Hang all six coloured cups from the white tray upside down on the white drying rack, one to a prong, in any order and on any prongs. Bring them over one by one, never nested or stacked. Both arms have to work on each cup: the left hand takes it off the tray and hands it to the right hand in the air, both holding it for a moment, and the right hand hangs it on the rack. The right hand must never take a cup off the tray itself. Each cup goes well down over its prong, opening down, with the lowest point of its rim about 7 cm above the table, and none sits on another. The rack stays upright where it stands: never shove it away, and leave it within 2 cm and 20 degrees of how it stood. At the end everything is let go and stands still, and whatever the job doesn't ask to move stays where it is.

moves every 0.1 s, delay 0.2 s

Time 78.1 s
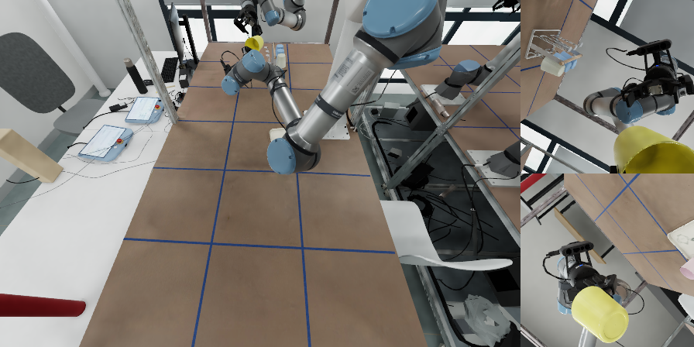C555 R494612559512516402567571520087 L499619519531501595453413516003

R478470458489513504500 L474469509506477493496
R481474464491511503500 L478473508504481495496
R486480473494507502500 L483480506503487497496
R490485479497504502500 L487485505502492498496
R494490486498502501500 L492490503501496499496
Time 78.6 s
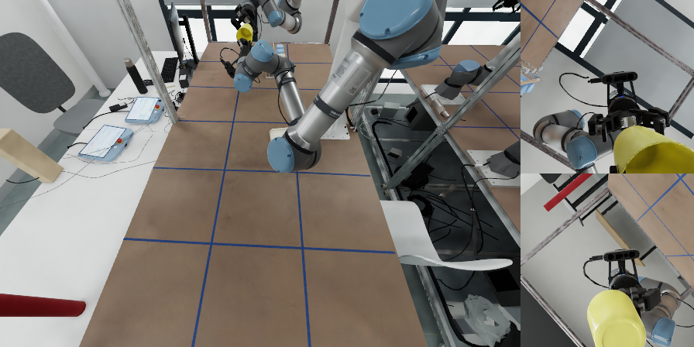C555 R486602545497502400565576500087 L491609523505493600443418497003

R496494491 L495494502
R498497495 L497496501
R499498497 L498497500
L498498500
L498499499
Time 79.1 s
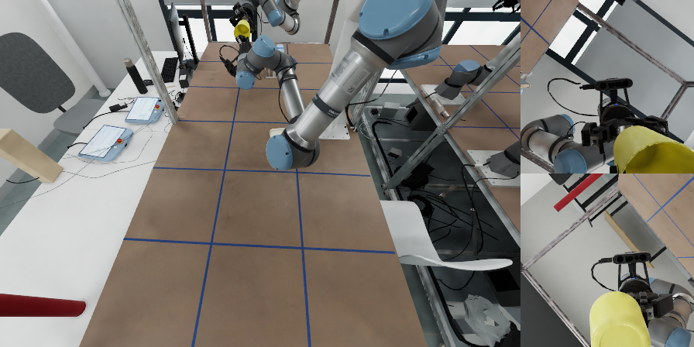C555 R485599541495500400564576497087 L489607524500492600442419493003

L498499499
L498500499
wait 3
R500500494
R500501489
R500500485
R500500483
R500500487
R500500487
